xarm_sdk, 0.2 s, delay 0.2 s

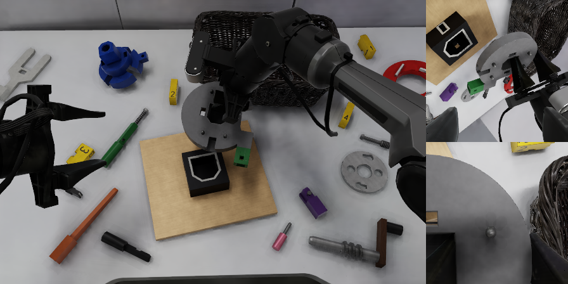R 409 -14 129, 23 33 -91, 97 -19 18, 46. L 258 159 238, 49 -63 -60, 77 -1 64, 56. Camera -9 9 698, 50 -1 -87, -1 -100 1
right.set_servo_cartesian([408.5, -14.0, 129.3, 169.1, -21.3, 82.6])
right.set_gripper_position(389)
left.set_servo_cartesian([257.9, 159.4, 237.9, 133.2, 28.8, 62.1])
left.set_gripper_position(478)

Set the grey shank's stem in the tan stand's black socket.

right.set_servo_cartesian([373.5, 11.2, 117.4, 176.0, -21.1, 96.3])
right.set_gripper_position(0)
left.set_gripper_position(490)
